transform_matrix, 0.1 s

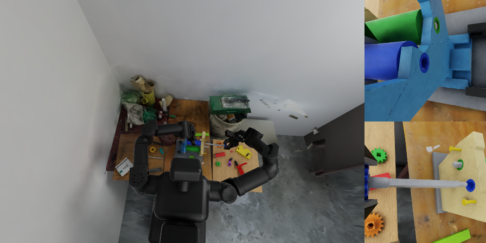R 396 -331 146, -17 48 -86, 98 0 -20, 45. L 404 -73 147, -16 -38 -91, 99 -2 -17, 44. Camera -85 14 1424, 47 2 -88, 9 -100 2
right matrix: 0.095 0.980 -0.174 0.396 0.876 0.001 0.482 -0.331 0.472 -0.198 -0.859 0.146; gripper: 0.045
left matrix: -0.046 0.985 -0.164 0.404 0.924 -0.021 -0.381 -0.073 -0.378 -0.169 -0.910 0.147; gripper: 0.044

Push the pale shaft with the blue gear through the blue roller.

right matrix: 0.097 0.981 -0.165 0.396 0.868 -0.003 0.496 -0.331 0.487 -0.192 -0.852 0.143; gripper: 0.028
left gripper: 0.027
